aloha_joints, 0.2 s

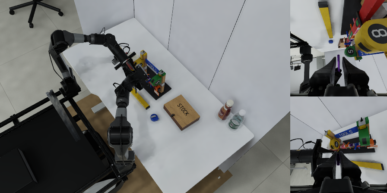R joints 57 82 -59 -47 22 96, 290 0 222, 69 51 -51, 17 -80 -57, 7. L joints -18 87 -62 -64 54 -73, 298 52 182, 17 -82 -55, 98 9 17, 18. Camera -151 -672 1291, 31 42 -85, 81 -59 0
[-0.306, 1.515, -1.074, -1.117, 0.949, -1.271, 0.18, 0.996, 1.424, -1.037, -0.820, 0.377, 1.677, 0.07]

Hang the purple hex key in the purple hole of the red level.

[-0.193, 1.429, -1.032, -1.077, 1.063, -1.271, 0.18, 0.996, 1.424, -1.037, -0.823, 0.379, 1.677, 0.00]
